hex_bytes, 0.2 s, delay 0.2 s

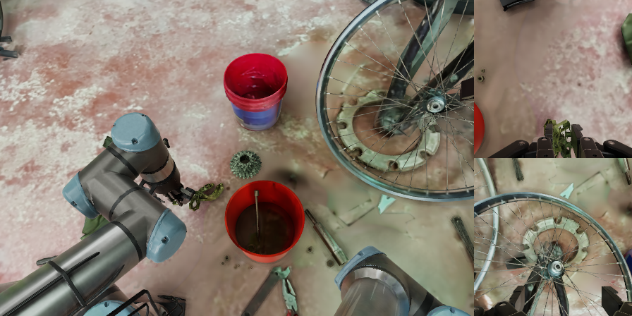R 399 450 360, 3 88 48, -100 1 5, 88. L -218 750 312, 0 100 0, -91 0 42, 25. Camera 882, -7 87 49, 100 8 0

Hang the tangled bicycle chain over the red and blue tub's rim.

8008008008008008000007738016B28008017CFFFD
